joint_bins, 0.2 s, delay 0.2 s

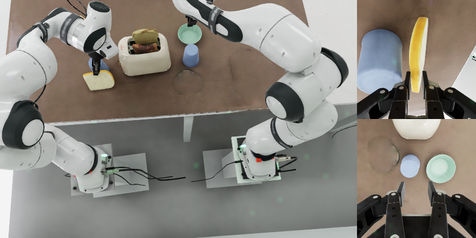R joints 10 -3 20 -102 2 102 -64, 470 -104 282, 0 4 -100, 100 9 0, 40. L joints -41 -13 15 -136 17 103 57, 366 323 107, -23 33 -91, -97 -7 22, 20. Camera -178 -26 1145, 27 -1 -96, -7 -100 -1

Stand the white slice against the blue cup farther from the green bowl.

134 140 132 143 123 124 139 117 128 125 127 132 128 122 129 58
